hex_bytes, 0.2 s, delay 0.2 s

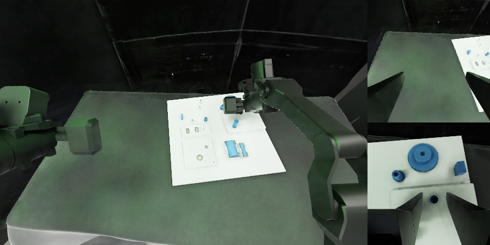R 218 485 403, -1 86 51, 100 0 2, 33. L -250 273 189, 3 67 74, 100 -1 -4, 86. Camera 540, -3 82 58, 100 4 0

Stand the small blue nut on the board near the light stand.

7C67F986C7FF821800B8D800800800800800800000
